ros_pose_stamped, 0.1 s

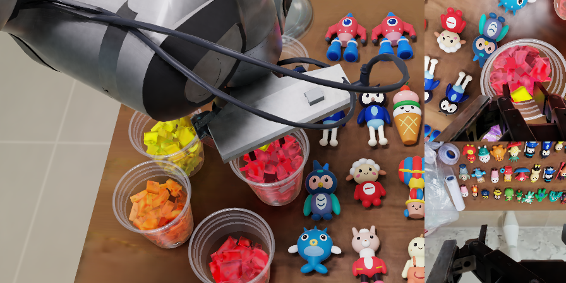R 346 -365 401, 48 -2 -88, 0 100 -2, 88. L 415 128 82, 0 0 -100, -51 86 0, 34. Camera 9 -16 754, 50 25 -83, 14 -97 -21
right_pose: {position: {x: 0.3457, y: -0.3652, z: 0.4008}, orientation: {x: -0.003, y: 0.969, z: -0.009, w: 0.248}}
right_gripper: {position: 0.0877}
left_pose: {position: {x: 0.4150, y: 0.1275, z: 0.0818}, orientation: {x: -0.263, y: 0.965, z: -0.001, w: 0.001}}
left_gripper: {position: 0.0337}

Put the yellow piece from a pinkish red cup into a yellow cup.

right_gripper: {position: 0.0878}
left_pose: {position: {x: 0.4163, y: 0.1283, z: 0.0818}, orientation: {x: -0.264, y: 0.964, z: -0.002, w: 0.002}}
left_gripper: {position: 0.0344}
